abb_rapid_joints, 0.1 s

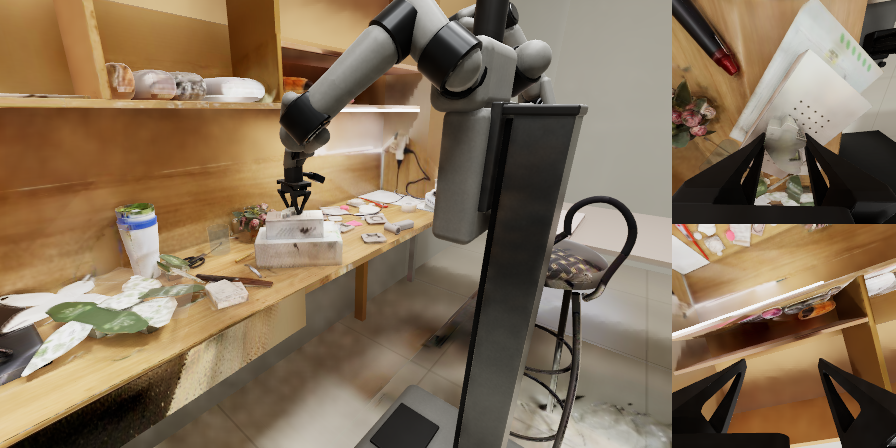R joints 32 74 125 -136 22 -49 -83, 277 -250 634, 92 1 -38, 11 95 28, 89. L joints -39 33 -55 -100 -36 42 -81, 474 104 161, 0 1 -100, -99 13 0, 47. Camera -285 767 456, 63 -71 -33, -75 -66 0
T_ROB_R: MoveAbsJ [32.1,73.9,125.5,-135.7,21.7,-49.1,-83.1], vmax, fine, tool0;
T_ROB_R: g_MoveTo 89.1;
T_ROB_L: MoveAbsJ [-39.1,32.9,-54.8,-99.7,-36.4,41.9,-80.9], vmax, fine, tool0;
T_ROB_L: g_MoveTo 46.9;

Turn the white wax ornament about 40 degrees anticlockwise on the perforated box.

T_ROB_L: MoveAbsJ [-39.2,32.8,-54.9,-99.8,-36.5,42.1,-81.0], vmax, fine, tool0;
T_ROB_L: g_MoveTo 73.9;
